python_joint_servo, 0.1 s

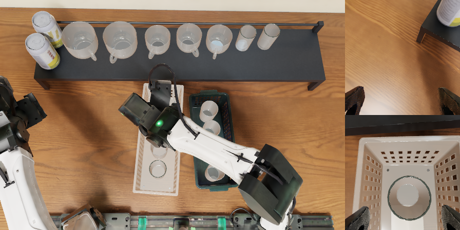R joints 55 113 85 -39 29 51, 333 70 114, 58 -1 -82, -4 -100 -2, 68. L joints 30 70 60 -40 0 0, 288 426 218, 54 33 -77, 52 -85 0, 70. Camera 45 52 928, 31 -2 -95, 0 -100 3
right.servo_j([0.963, 1.970, 1.482, -0.682, 0.499, 0.890])
right.gripper.move(0.068)
left.servo_j([0.526, 1.220, 1.054, -0.696, 0.006, 0.002])
left.gripper.move(0.070)

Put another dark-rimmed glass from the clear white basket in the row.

right.servo_j([0.953, 2.004, 1.481, -0.673, 0.496, 0.879])
right.gripper.move(0.069)
